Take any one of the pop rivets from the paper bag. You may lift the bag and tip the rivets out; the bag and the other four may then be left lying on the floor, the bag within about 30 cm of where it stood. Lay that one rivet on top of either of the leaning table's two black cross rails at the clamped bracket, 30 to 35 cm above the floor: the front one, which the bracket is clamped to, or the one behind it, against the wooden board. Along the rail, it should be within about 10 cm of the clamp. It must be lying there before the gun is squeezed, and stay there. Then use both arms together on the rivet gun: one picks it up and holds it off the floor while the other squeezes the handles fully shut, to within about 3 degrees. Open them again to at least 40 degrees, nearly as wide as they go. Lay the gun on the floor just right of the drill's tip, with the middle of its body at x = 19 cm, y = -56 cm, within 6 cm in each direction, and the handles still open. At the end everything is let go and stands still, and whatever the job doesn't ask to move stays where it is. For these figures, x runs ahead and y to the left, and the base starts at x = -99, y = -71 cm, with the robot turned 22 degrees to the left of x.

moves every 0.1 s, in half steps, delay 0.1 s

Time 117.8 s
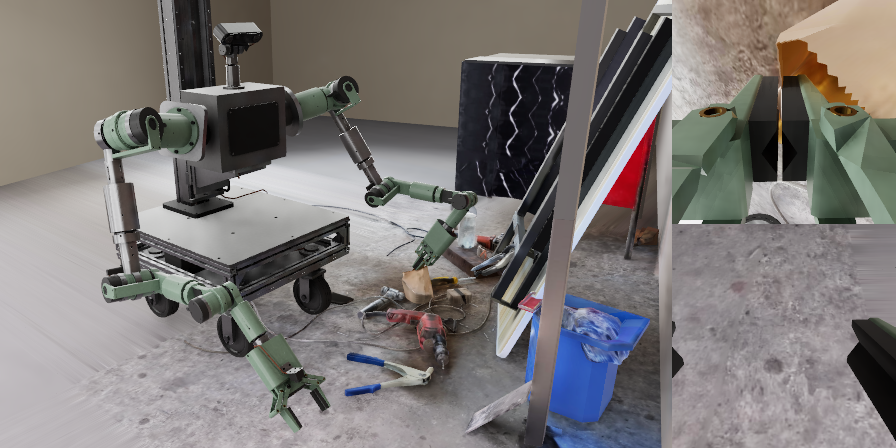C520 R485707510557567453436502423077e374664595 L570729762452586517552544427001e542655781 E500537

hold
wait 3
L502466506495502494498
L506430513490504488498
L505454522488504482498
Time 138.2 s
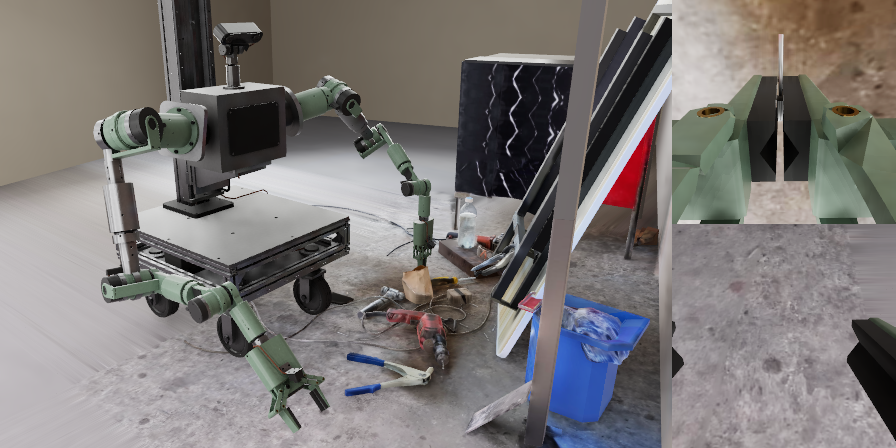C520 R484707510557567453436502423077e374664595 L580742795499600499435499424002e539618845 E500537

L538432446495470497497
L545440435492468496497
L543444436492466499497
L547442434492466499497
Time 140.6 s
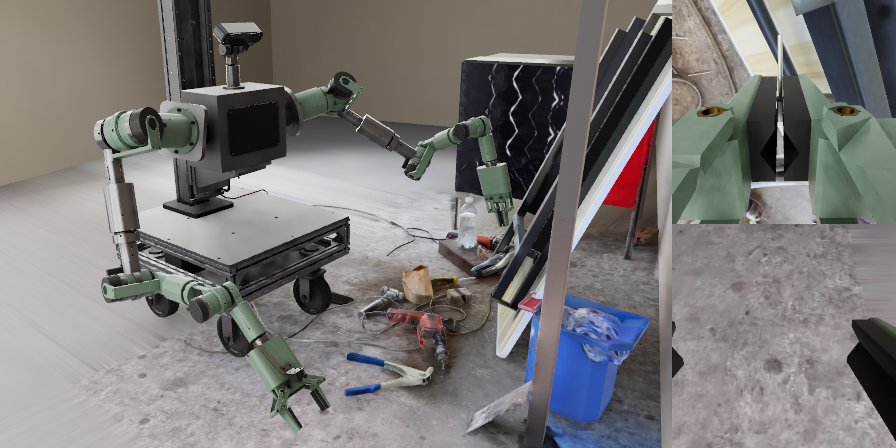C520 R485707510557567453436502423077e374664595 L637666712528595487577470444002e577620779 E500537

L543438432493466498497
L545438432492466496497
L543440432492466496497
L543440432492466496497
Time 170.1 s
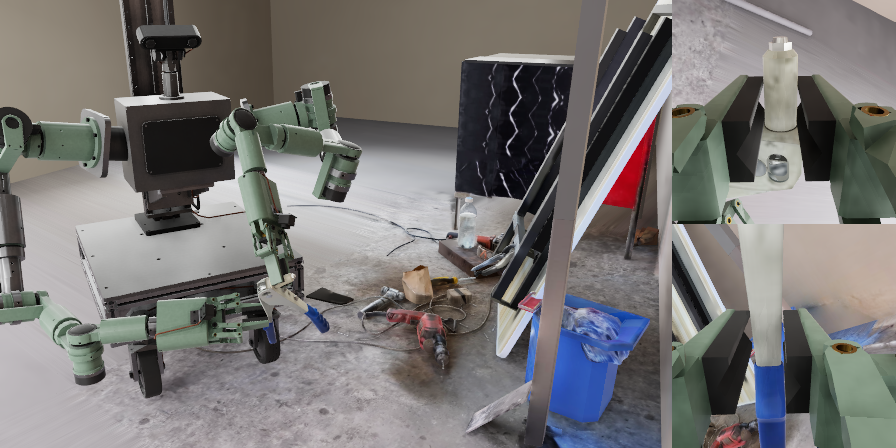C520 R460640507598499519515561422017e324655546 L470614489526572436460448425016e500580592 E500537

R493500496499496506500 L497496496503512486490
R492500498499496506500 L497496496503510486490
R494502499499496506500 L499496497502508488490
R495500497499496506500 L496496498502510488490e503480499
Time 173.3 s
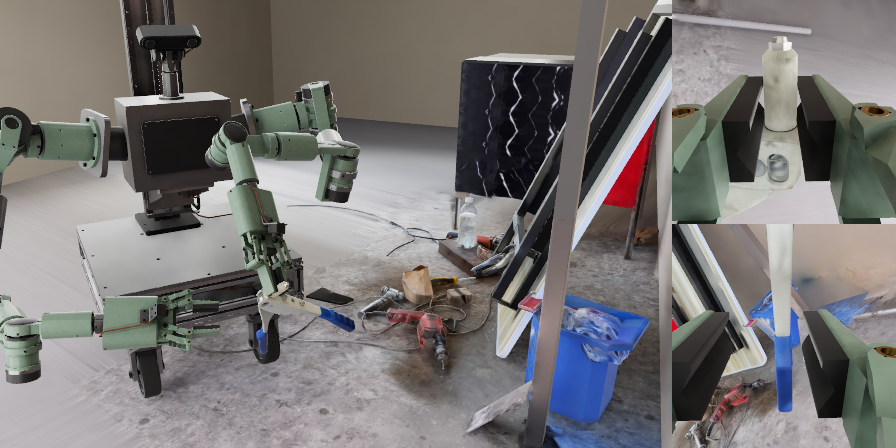C520 R439638501596509525515561422037e309652536 L470623489529570435439461431016e502586594 E500537

L541620538504496505490e535610533
L547630551504496505490e540624547
L553636565503492506490e538632564
L559638580501490507490e537638579
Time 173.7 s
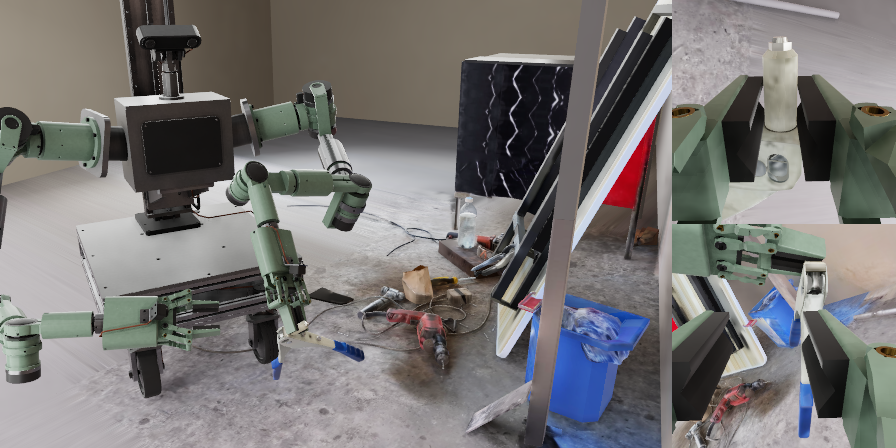C520 R439638501596509525515561422037e309652536 L480649500529573437443460428016e509610604 E500537

L566636593502486505490e533636598
L574630606502484505490e527630613
L579618618499482506490e526622628
L585610633500478504490e520610639
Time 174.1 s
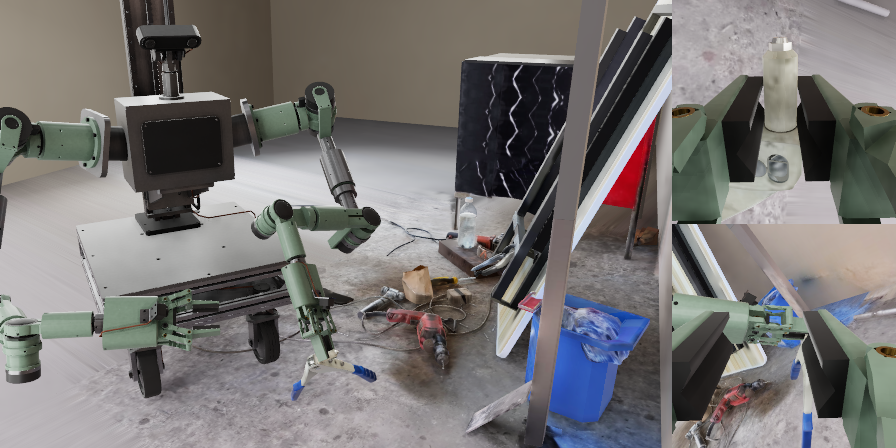C520 R439638501596509525515561422037e309652536 L495675522532573440453457422016e515637627 E500537

L588594639499476502490e513594644
L588578644500476500490e508578648
L585564644501476498490e504560643
L584548639500478496490e500546637
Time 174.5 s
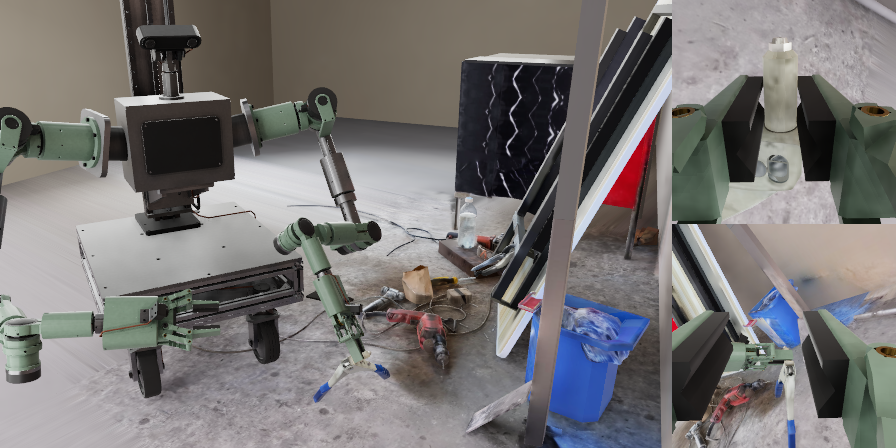C520 R439638501596509525515561422037e309652536 L514691552543573446468457416016e518654657 E500537

L575534630500480496490e497532626
L565522615500480496490e496520607
L552514597500484496490e496512587
L537508570502490496490e497506564
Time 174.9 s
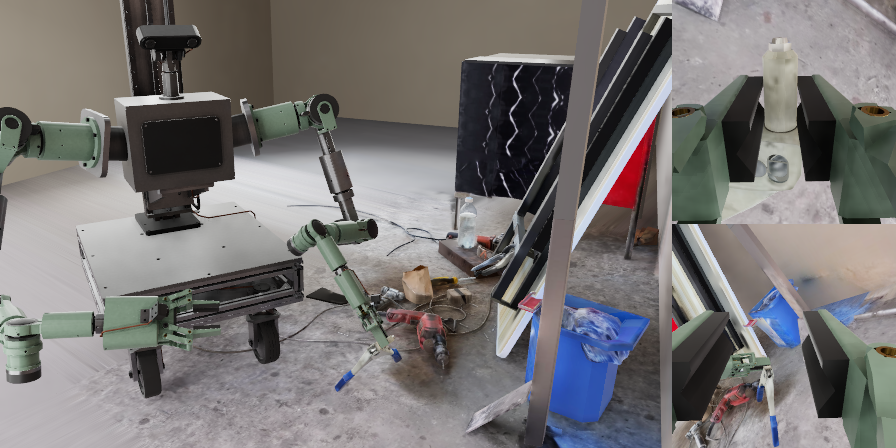C520 R439638501596509525515561422037e309652536 L528696577553571453478458412016e517659679 E500537

L521504541501494498490e499502536
L507502515e499500513
hold
hold
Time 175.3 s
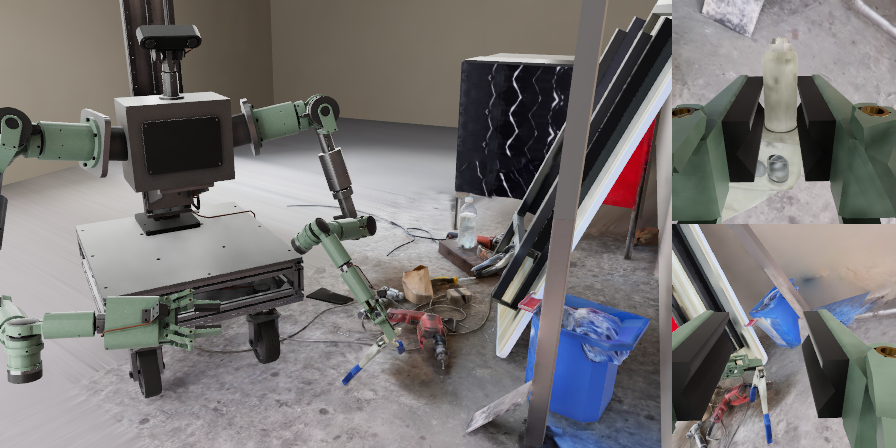C520 R439638501596509526515561422037e309652536 L531697583555570455481459411016e517660686 E500537

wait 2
L503510495501500503490
L507522492
L508526490503502504490
L508526490504502505490
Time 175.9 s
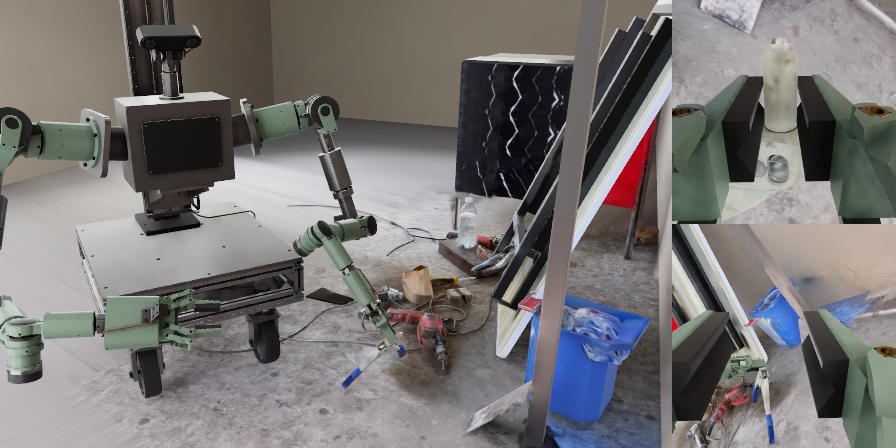C520 R439638501596509526515561422037e310652536 L532701581553572456481459411016e518659686 E500537

L508524490503502504490
L508522490503502504490
L510520490503502506490
L513520489502502508490
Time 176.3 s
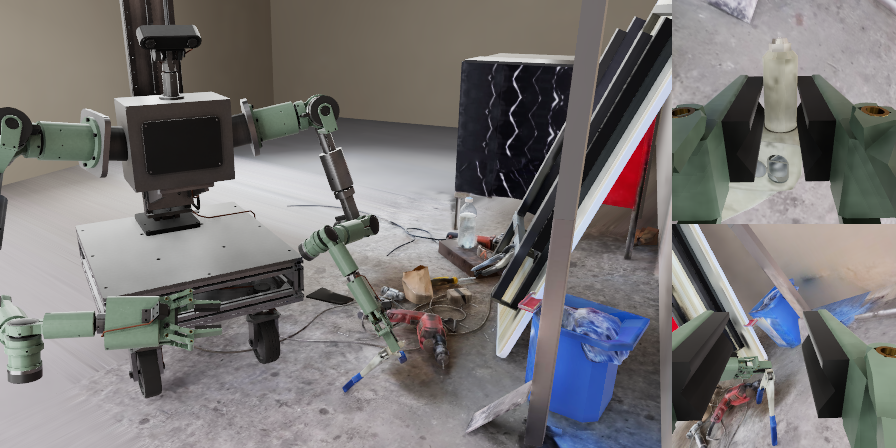C520 R439638501596509526515561422037e310652536 L534704579549575456481460411016e520659685 E500537

L516520488503502506490
L514520487503502506490
L512520486505504507490
L512520486504504509490
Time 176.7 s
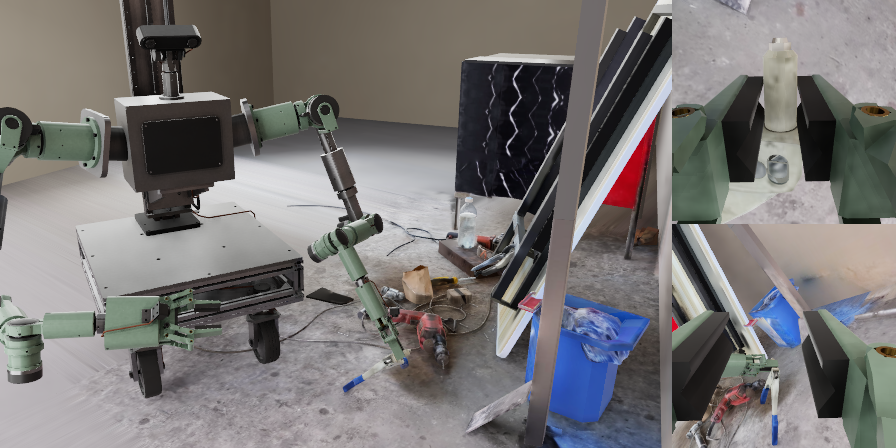C520 R439638501596509526515561422037e310652536 L537708576545578457481461410016e523657684 E500537

L509512491
L508514493502500505490
L510520490503502506490
L511522488505502507490
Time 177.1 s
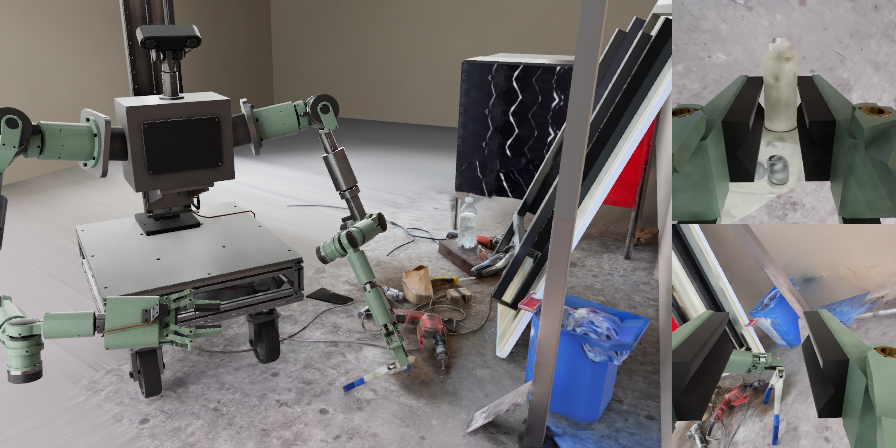C520 R439638501596509526515561422037e310652536 L540712573540581457481462410016e526656682 E500537

L510522490504502509490
L512522491502502508490
L512524491502502508490
L507516492503502506490
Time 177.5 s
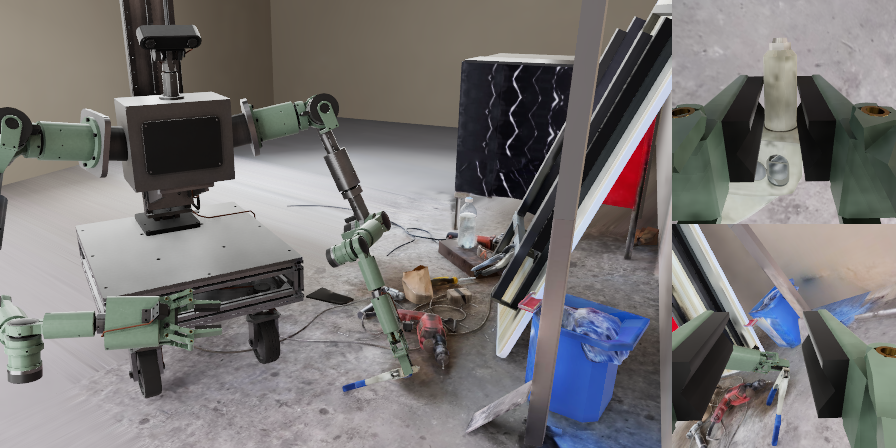C520 R439638501596509526515561422037e309652536 L542717571534584459481463409016e528655680 E500537

L507514492503500506490
L508522493503500506490
L511524492502500508490
L509526491502502508490
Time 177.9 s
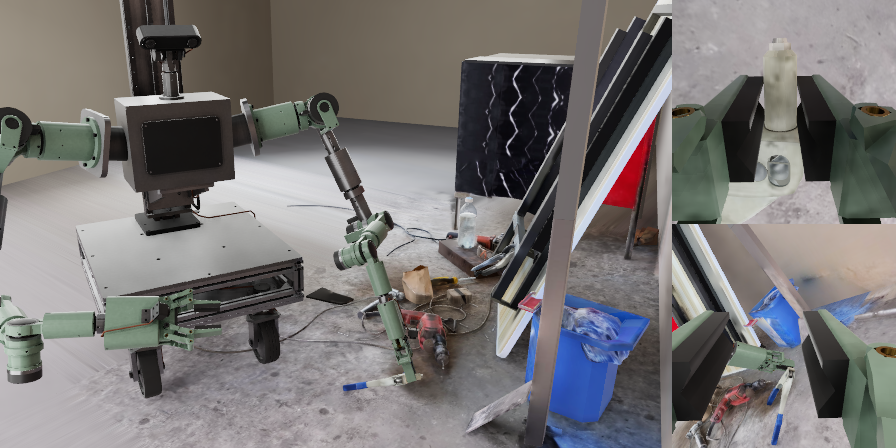C520 R439638501596509526515561422037e309652536 L543720568530587460481464409016e530653678 E500537

L509526491504502509490
L508524493504500509490
L507514495
L505516496502500505490
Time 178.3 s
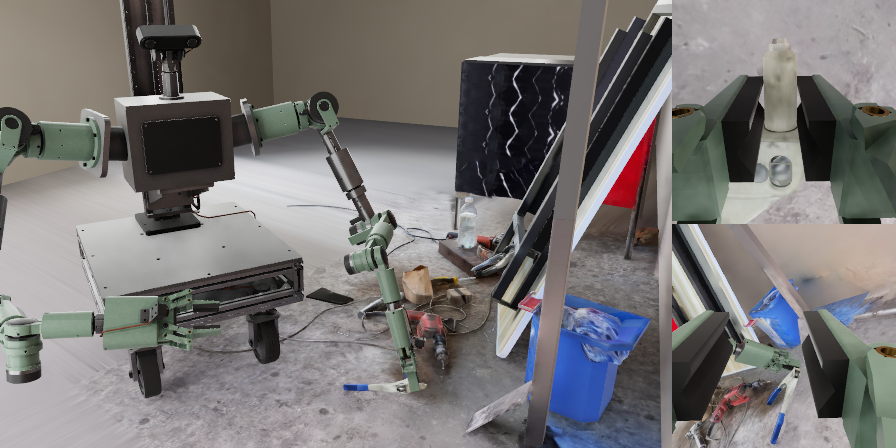C520 R439638501596509525515561422037e309652536 L545724566525589461482465408016e532652675 E500537

L506524497502500508490
L507526495504500509490
L507528495504500509490
L507526495502500508490
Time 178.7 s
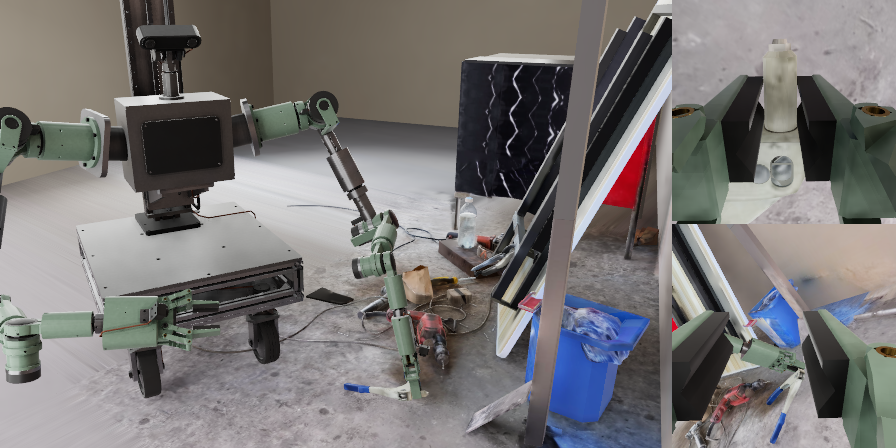C520 R439638501596509525515561422037e309652536 L547729564519591463482466408016e533651672 E500537

L507526495504500509490
L505516498503500506490
L504516497502500505490
L505526498502500508490
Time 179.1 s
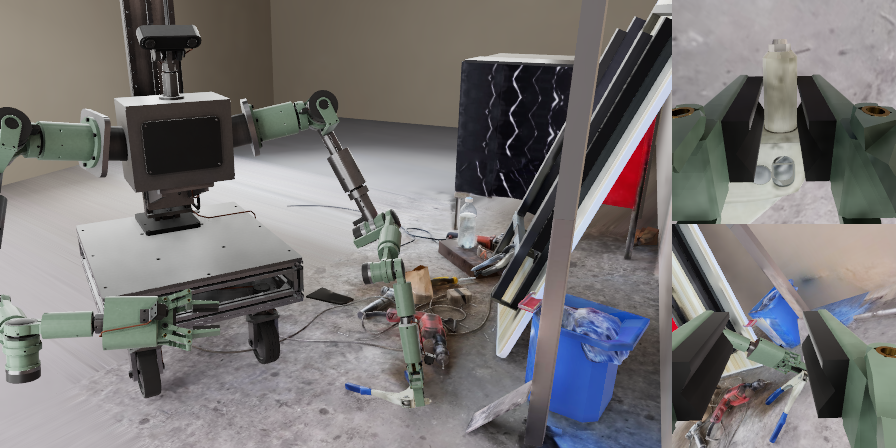C520 R439638501596509525515561422037e309652536 L548734564514593465483468407016e534650670 E500537

L506526497502498508490
L504526497502498508490
L504524497504500509490
L505522498502500508490
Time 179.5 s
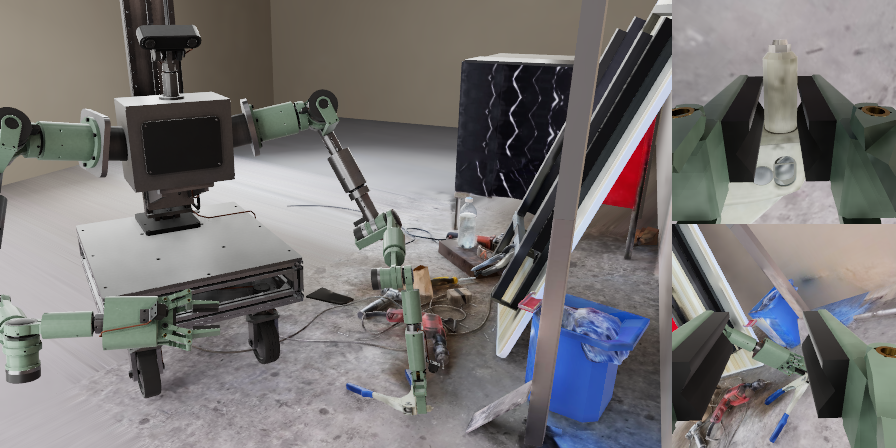C520 R439638501596509525515561422037e309652536 L550740564509594468485469406016e535649667 E500537

L504518497501500507490
L503518499502500505490
L502516501502498505490
L500514500502498505490
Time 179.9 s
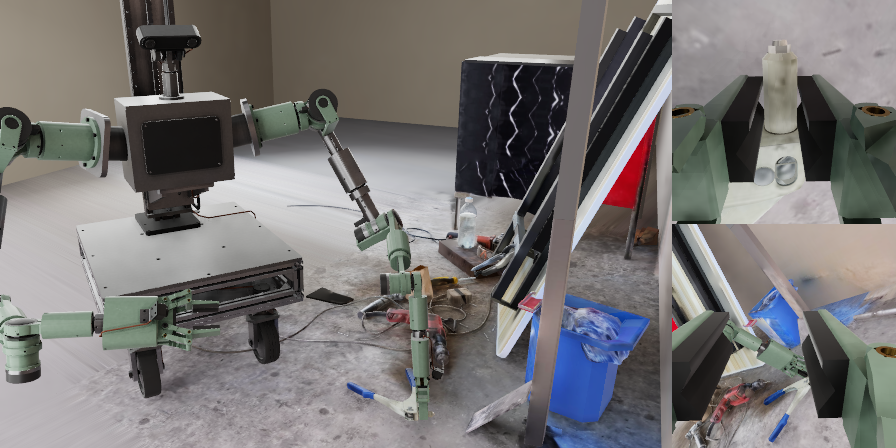C520 R439638501596509525515561422037e309652536 L551744564505595469486470406016e535648665 E500537

L500514500502498505490
L501512498502500505490
L502512501
L500510500503498504490
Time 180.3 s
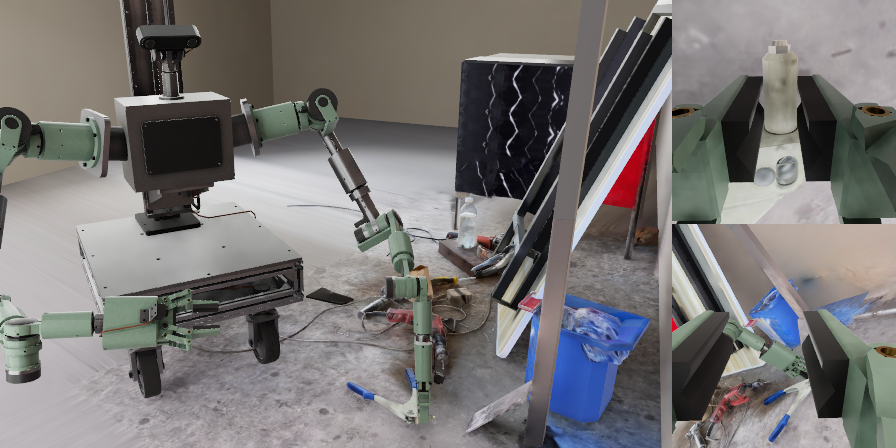C520 R439638501596509525515561422037e309652536 L552747564502595470487471405016e535648663 E500537

L500508500
L500508500
L500508500501500503490
L500508500
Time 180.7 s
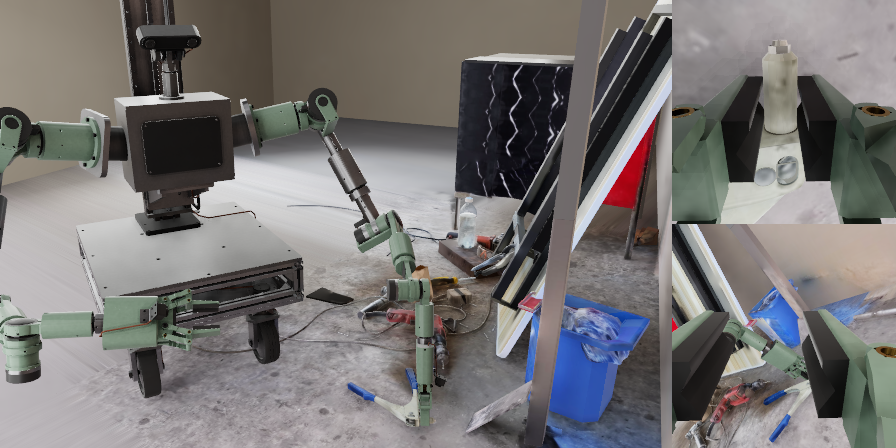C520 R439638501596509525515561422037e309652536 L552749565501596471487472405016e535648661 E500537

L500508500501498503490
L500508500500500504490
L500508500
L500506500501498503490
